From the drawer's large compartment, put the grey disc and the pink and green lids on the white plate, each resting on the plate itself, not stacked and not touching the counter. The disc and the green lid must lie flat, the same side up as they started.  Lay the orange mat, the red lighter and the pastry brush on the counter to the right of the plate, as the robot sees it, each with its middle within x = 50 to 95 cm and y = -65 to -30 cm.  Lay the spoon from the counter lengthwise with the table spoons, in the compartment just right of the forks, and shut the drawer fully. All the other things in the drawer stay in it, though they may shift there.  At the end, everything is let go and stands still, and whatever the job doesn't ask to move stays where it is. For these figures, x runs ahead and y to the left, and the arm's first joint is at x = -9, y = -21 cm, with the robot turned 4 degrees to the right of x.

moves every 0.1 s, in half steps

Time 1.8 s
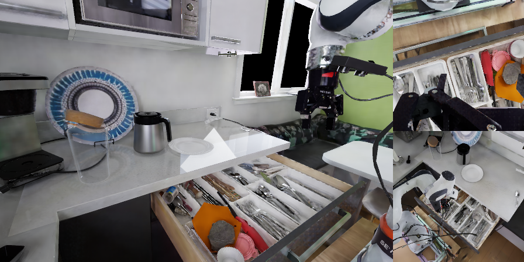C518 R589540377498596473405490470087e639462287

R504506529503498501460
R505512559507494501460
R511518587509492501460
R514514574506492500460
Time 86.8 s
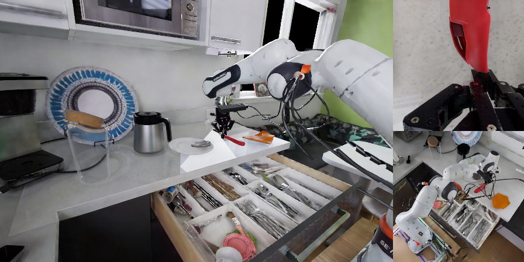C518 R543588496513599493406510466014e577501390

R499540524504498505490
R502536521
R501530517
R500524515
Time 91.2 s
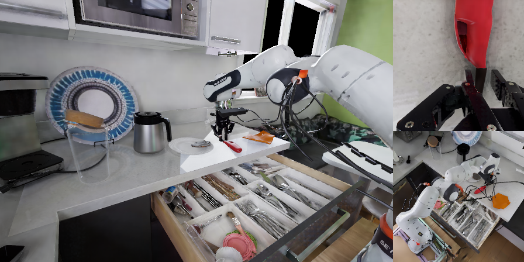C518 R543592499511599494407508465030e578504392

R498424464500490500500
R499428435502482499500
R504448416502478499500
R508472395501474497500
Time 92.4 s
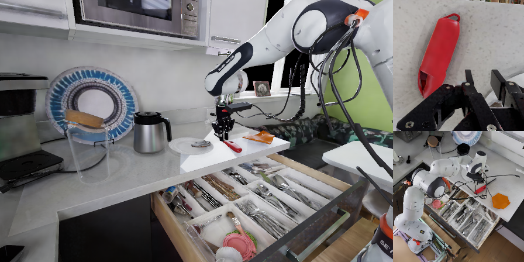C518 R539582469510599496422505438030e581473370

R515492396504474500500
R515494385507470501500
R514496405507476501500
R513494401507474501500
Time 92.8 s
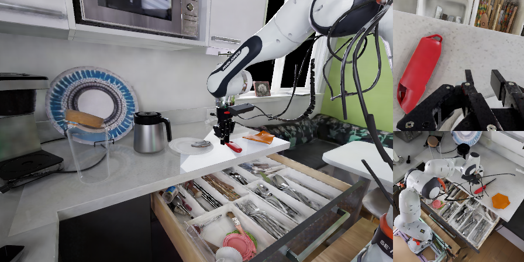C518 R538582458510600497430505429030e585466363

R514494399507472501500
R514494390507468501500
R513494408505474502500
R512494404505474502500
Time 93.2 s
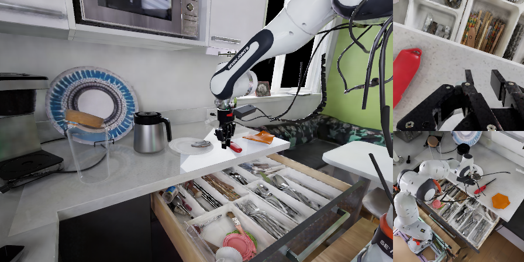C518 R538582447510600498438505422030e588461357

R513496401506472504500
R511498393508468503500
R513498412508474503500
R511502408508474503500
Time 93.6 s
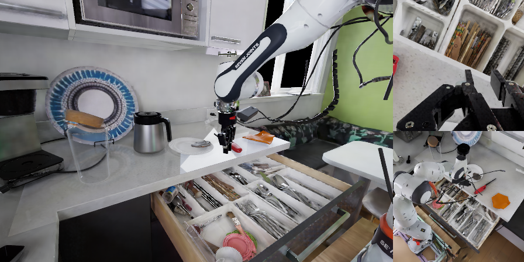C518 R538582435509600499448504415030e593457351

R511506407506472504500
R510512396506468504500
R510510415506474504500
R511514413506472504500
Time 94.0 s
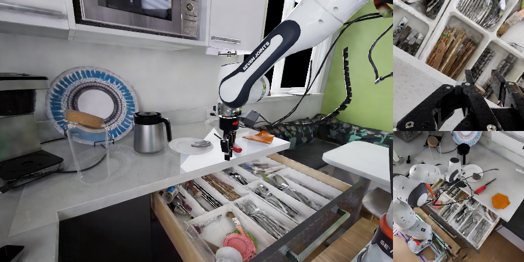C518 R537584422508600500460504409030e597454346

R510518411507470506500
R508524401507468506500
R509518418507474506500
R508522416507474506500
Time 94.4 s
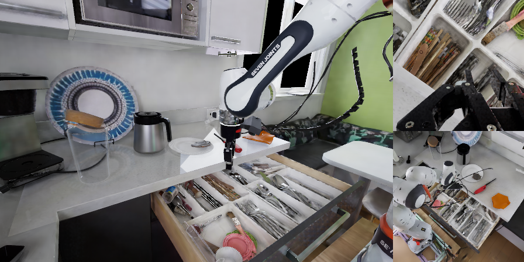C518 R537588412507600501470503405030e600453343

R508528416507472506500
R509536407507468506500
R509528424506474504500
R509530423506472504500
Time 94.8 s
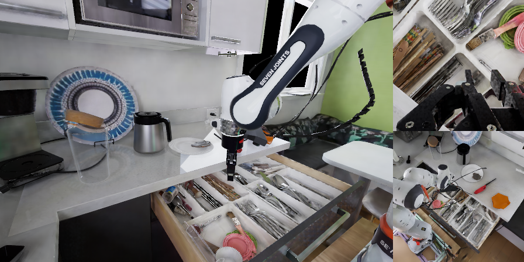C518 R536594401506600503483504402030e600452341

R506532422507470506500
R505538413505468507500
R506530428505474507500
R508532425505474507500
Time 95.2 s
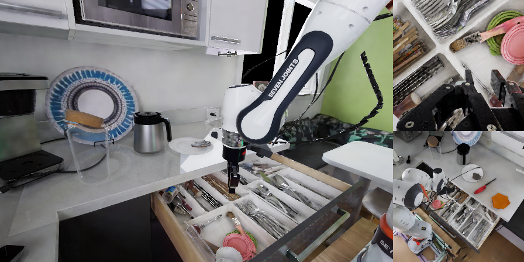C518 R536599392505600504494504400030e600452340

R507536423505470507500
R505544413505466507500
R505536429504474505500
R505548435504472505500
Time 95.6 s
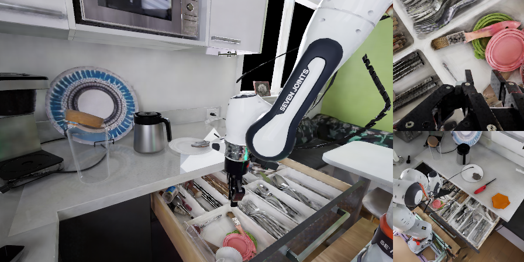C518 R536605381503600505508505400030e597452339

R503552445504472505500
R503558446502472506500
R504544457502478506500
R503542471502482506500
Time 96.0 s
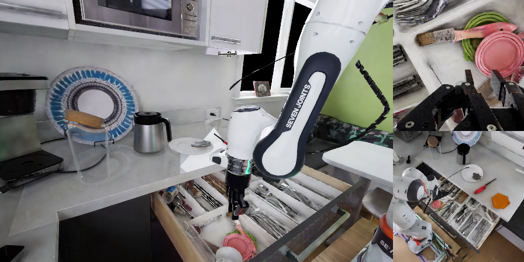C518 R536612376502600505517505402030e593454341

R503538481502486506500
R503536486502486506500
R503534488502488504500
R505528491502490504500
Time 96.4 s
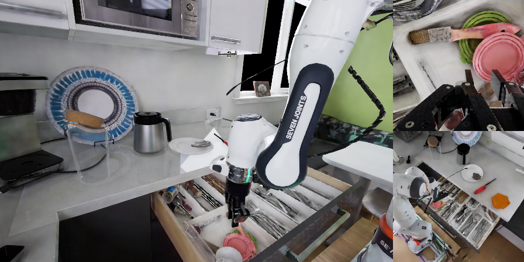C518 R536618374501600505522505403030e587457343

R502524495503490503500
R499520498504490505500
R499518498504490505500
R496518495502492506500
